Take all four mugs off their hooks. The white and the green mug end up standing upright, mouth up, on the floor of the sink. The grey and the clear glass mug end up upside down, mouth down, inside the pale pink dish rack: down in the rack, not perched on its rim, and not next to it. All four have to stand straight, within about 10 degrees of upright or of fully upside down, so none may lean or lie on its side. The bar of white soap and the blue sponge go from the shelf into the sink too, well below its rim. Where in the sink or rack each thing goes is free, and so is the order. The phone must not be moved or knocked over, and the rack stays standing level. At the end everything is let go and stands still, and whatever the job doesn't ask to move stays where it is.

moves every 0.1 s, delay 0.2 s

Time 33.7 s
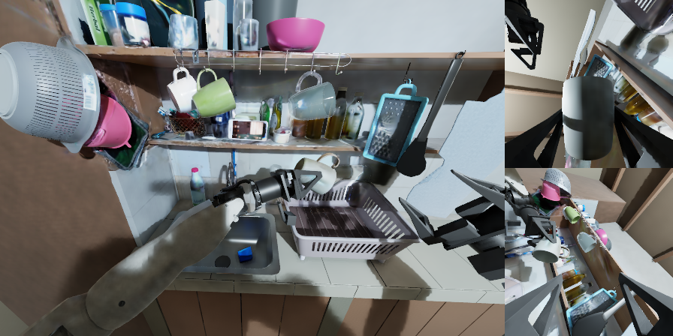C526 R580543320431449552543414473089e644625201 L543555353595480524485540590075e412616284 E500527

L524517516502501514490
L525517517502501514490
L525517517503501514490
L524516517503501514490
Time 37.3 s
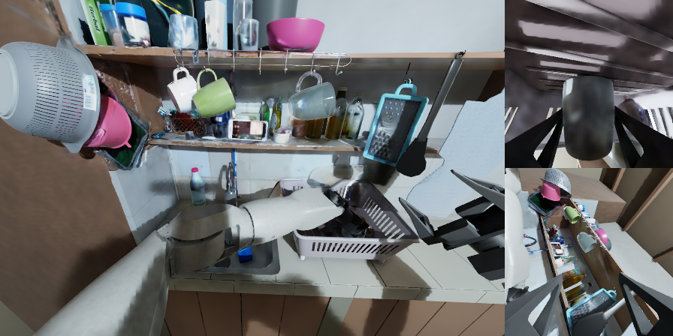C526 R580543320431449552543414473089e644625201 L603628380568570521471500596075e471580316 E500527

L501502500500500500515
hold
hold
hold
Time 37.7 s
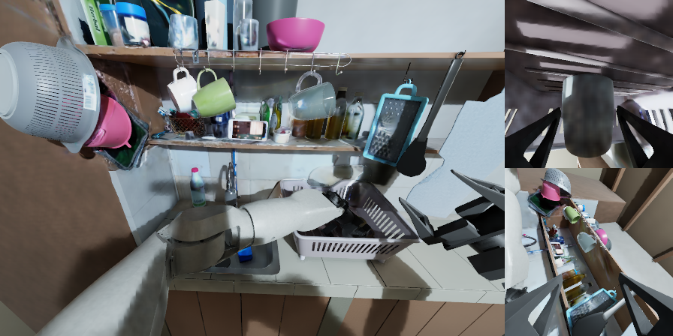C526 R580543320431449552543414473089e644625201 L604629380568570521471500596089e472580316 E500527

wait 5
L499486500
L498472501
L494458502499500494500
L490445507499499488500
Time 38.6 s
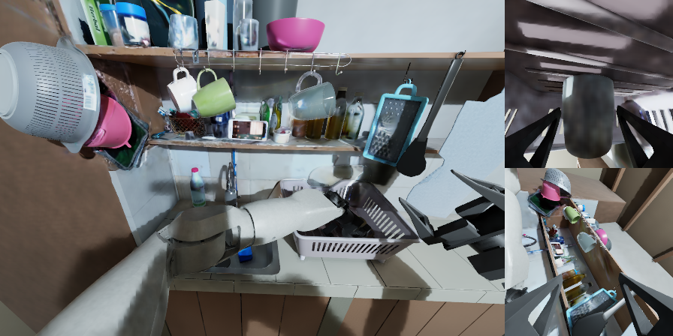C526 R580543320431449552543414473089e644625201 L604628379568571520471500596089e471580316 E500527

L481450510499498484500
L477460510499498483500
L476464507498498482500
L477468502497498482500
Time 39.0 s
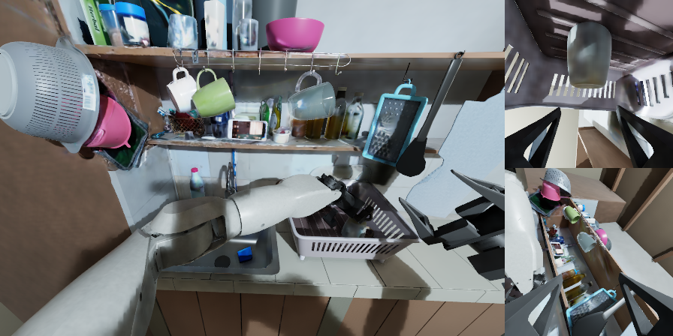C526 R580543320431449552543414473089e644625201 L602606381579558520472505596089e463577318 E500527

L476470496497499481500
L474470494497499481500
L470473491497499481500
L469475488497498482500
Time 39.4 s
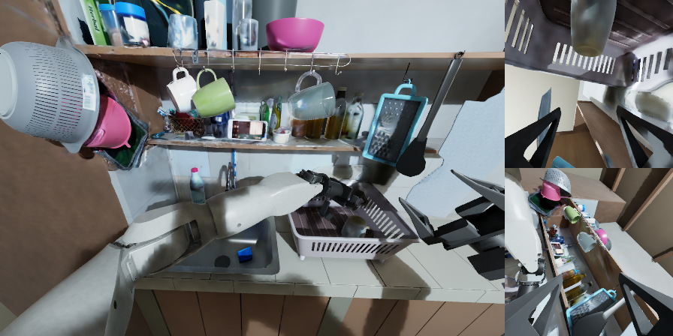C526 R580543320431449552543414473089e644625201 L594591381591536520473516595089e451582316 E500527

L467477485497499482500
L467477483497499482500
L466478482498498481500
L466478482498498481500
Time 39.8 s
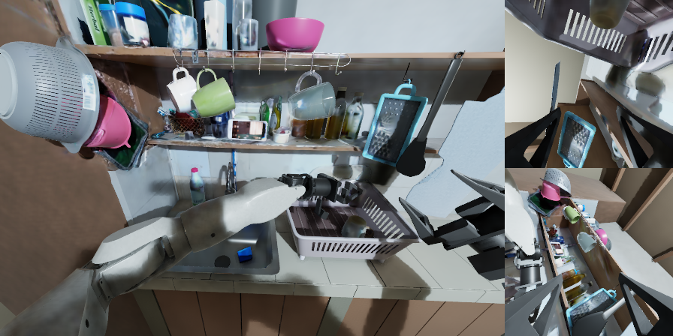C526 R580543320431449552543414473089e644625201 L583579376597512520477526594089e438590311 E500527

L467479481497499482500e471520480
L467478482497499482500e474518480
L467475482498499482500
L467474482498499481500
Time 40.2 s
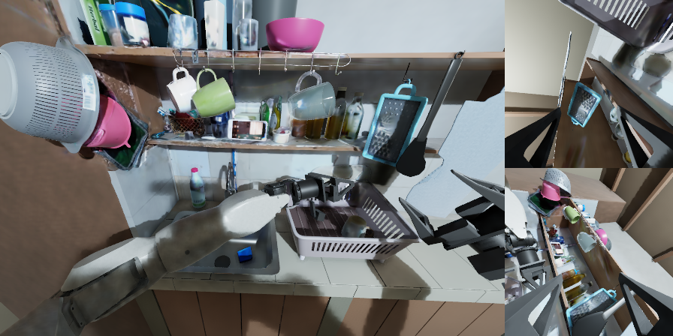C526 R580543320431449552543414473089e644625201 L571568369597486522484534593089e427599304 E500527

L468478481497499481500
L469479481497499482500
L469478481497499482500
L468476481497499481500
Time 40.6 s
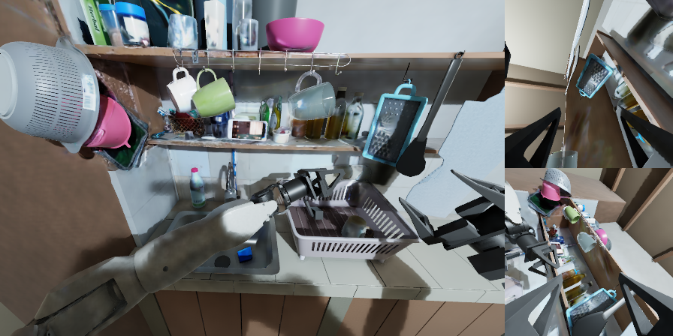C526 R580543320431449552543414473089e644625201 L559556362589462524493540591089e420606296 E500527

L468475481498499481500
L469477480498499482500
L471478482497499483500
L472478482498500483500
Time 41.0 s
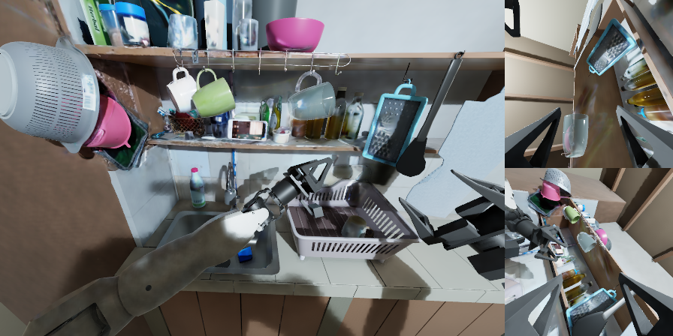C526 R580543320431449552543414473089e644625201 L546545355576440527502544590089e417613289 E500527

L477483485498500486500
L481487488498499489500
L490493493499500494500
L496498497
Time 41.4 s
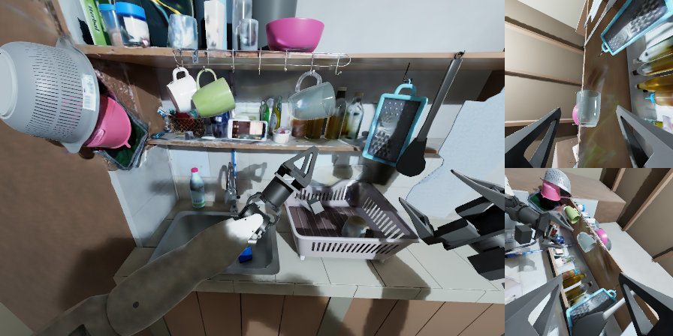C526 R580543320431449552543414473089e644625201 L536536350561426529511544589089e416619284 E500527

hold
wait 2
L499488508500498500500
L498476516500496501500
L498467522500496501500
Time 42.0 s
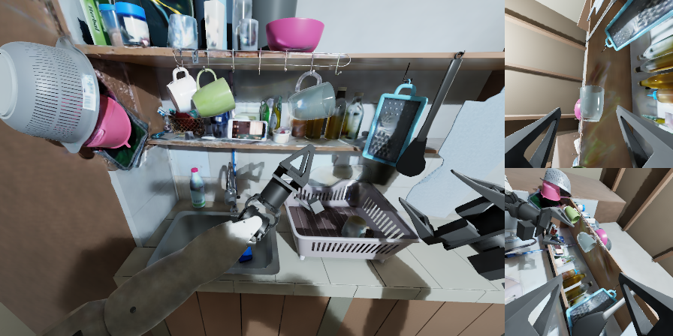C526 R580543320431449552543414473089e644625201 L534535349558424530512545589089e416619283 E500527

L497458521501496500500
L499464518501497500500
L501471513
L500477511
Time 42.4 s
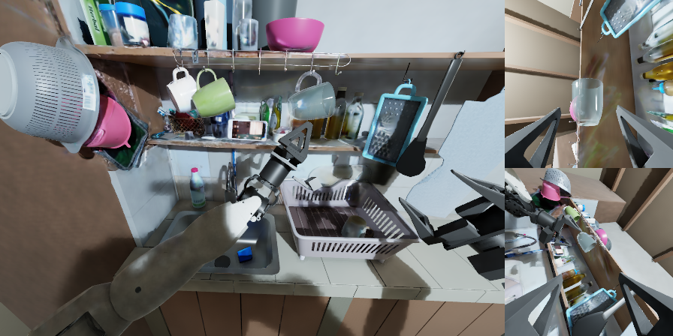C526 R580543320431449552543414473089e644625201 L533523357557425534507546589089e419615289 E500527

L499480510
L499483509
L500483508
L500489504500500501460
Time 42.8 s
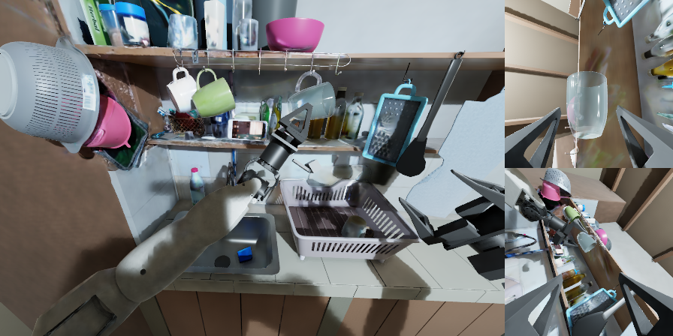C526 R580543320431449552543414473089e644625201 L533515361557425534506545589089e421610294 E500527

L501495501500500501460
L500499500500500500460
L500500500500500500460
L500500500500500500460
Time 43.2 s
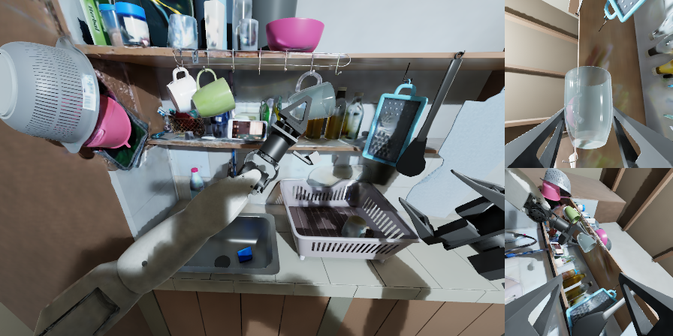C526 R580543320431449552543414473089e644625201 L533512363557425534506545589071e422608296 E500527

L500499500500500500460
L500494499
L500488498
L499484495
L498481492
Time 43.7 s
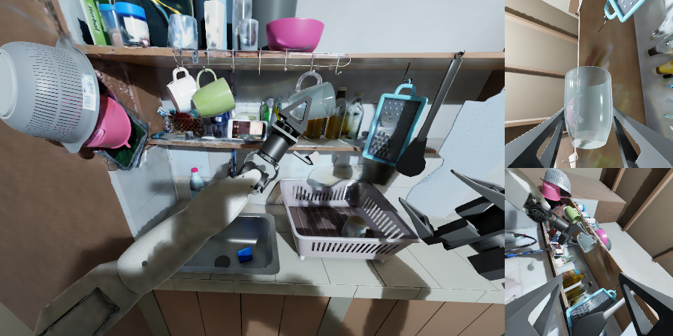C526 R580543320431449552543414473089e644625201 L533511363557426534506546589071e422608296 E500527

L497482484
L497485480
L497489481
L496492487
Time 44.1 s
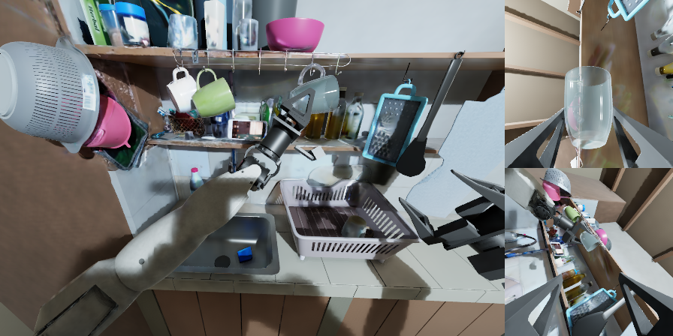C526 R580543320431449552543414473089e644625201 L534507360558427535506547588071e422607297 E500527

L495494489
L496495489
L496496490
L496496491
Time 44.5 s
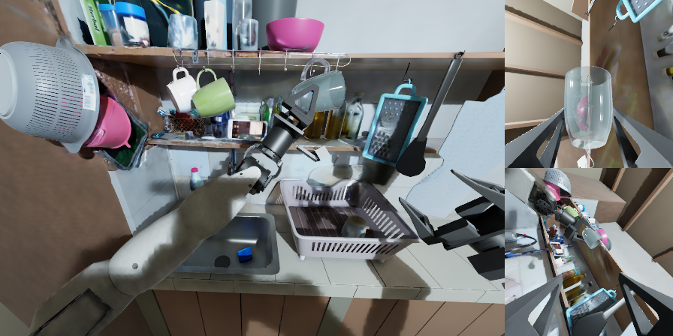C526 R580543320431449552543414473089e644625201 L533506355558427535506547588071e420606296 E500527

L496495491
L496495491
L497495494
L497495497
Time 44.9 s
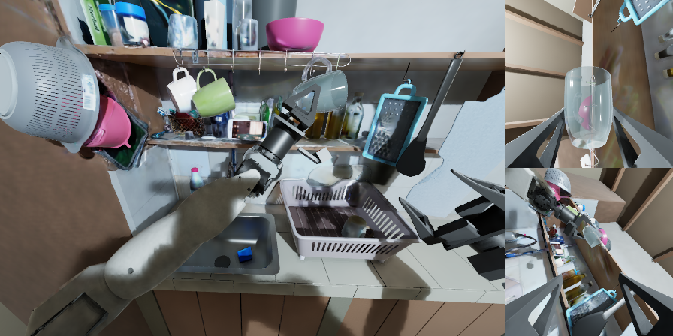C526 R580543320431449552543414473089e644625201 L533506352558427535507547588071e419607296 E500527

L497496499
L497496499
L497496499
L497496499
L499498498
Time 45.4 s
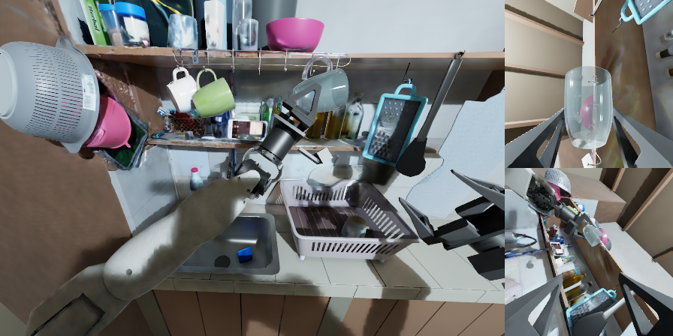C526 R580543320431449552543414473089e644625202 L533505351558426535507547588071e419607295 E500527

L499499499
hold
hold
hold
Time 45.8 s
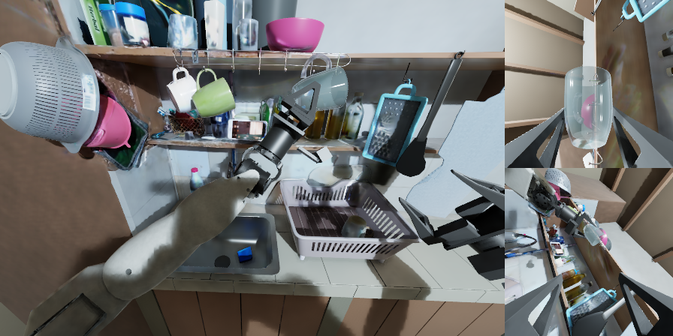C526 R580543320431449552543414473089e644625202 L532505351557426535507546588071e419607295 E500527

L504512500499499503490
L509525500498499506490
L512536502497499509490
L514540505497498511490
L514539511496497514490
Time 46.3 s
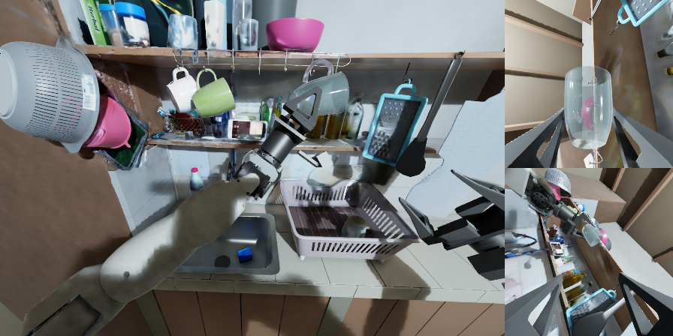C526 R580543320431449552543414473089e644625201 L534509350560428535503547588071e417607295 E500527

L513535514495497515490
L512530516496497516490
L512527516496497516490
L513529517496497517490
